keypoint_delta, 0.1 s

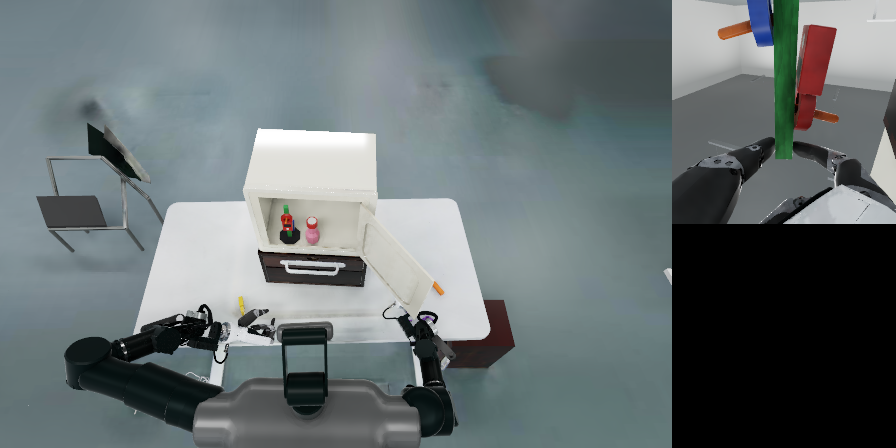R 227 1119 651, 37 -14 92, -93 0 37, 13, tips 9 119 202, 7 160 209, -5 121 139, -23 127 137, -41 133 146. L -184 1127 446, 44 34 83, 51 66 -55, 26, tips 4 110 199, 6 165 204, 14 120 137, 31 123 129, 49 129 136. Camera 1267, 1 82 57, 100 -1 0

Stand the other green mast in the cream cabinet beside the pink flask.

R500493501488501505512501495i500500500m500500500 L500500500503504497497496503i500500500
